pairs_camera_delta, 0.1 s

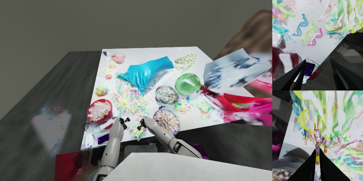R 102 442 978, 2 60 80, -63 -61 47, 9. L -155 426 895, 1 60 80, 64 61 -47, 62. Base. Camera 1157, -1 -60 -80

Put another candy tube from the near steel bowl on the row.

R: position x=+4 y=+7 z=+9 rotation rx=+0.0 ry=+0.1 rz=-0.2 grip=-9 | L: position x=+0 y=+0 z=+0 rotation rx=+0.0 ry=-0.1 rz=+0.0 grip=+1 | base forward=+0 left=+0 turn_left=+0.0
